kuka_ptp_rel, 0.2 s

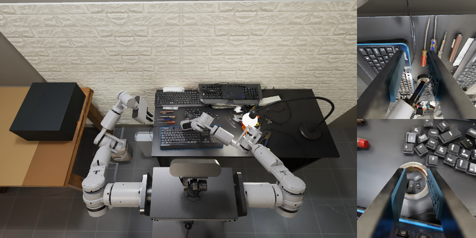R joints -36 102 29 -57 14 67 47, 577 -14 40, 61 15 -78, 23 -97 0, 23. L joints -141 -79 128 -80 -54 97 -131, 539 253 138, 7 -38 -92, 100 -1 8, 26. Camera -113 38 1283, 49 2 -87, 1 -100 -2

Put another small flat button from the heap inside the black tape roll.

R: PTP_REL {A1 0.04, A2 -0.41, A3 -0.20, A4 -1.34, A5 -0.86, A6 1.36, A7 1.65}
L: GRIP(25.5)
